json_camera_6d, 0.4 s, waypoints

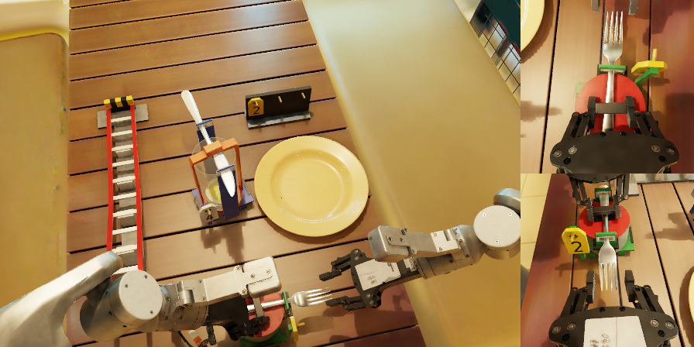R 117 183 715, -86 38 33, -18 -84 50, 35. L -6 212 710, 61 22 76, 27 84 -47, 34. Camera 809, 0 -50 -87
{"right": {"position": [0.117, 0.183, 0.715], "rotation": [-0.472, -0.373, -0.799, -0.184, -0.845, 0.503], "gripper": 0.035}, "left": {"position": [-0.006, 0.212, 0.710], "rotation": [0.741, -0.495, -0.454, 0.273, 0.840, -0.469], "gripper": 0.034}}

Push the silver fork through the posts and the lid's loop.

{"right": {"position": [0.141, 0.140, 0.710], "rotation": [-0.475, -0.364, -0.801, -0.177, -0.852, 0.492], "gripper": 0.036}, "left": {"position": [-0.006, 0.206, 0.699], "rotation": [0.741, -0.493, -0.455, 0.272, 0.841, -0.469], "gripper": 0.000}}
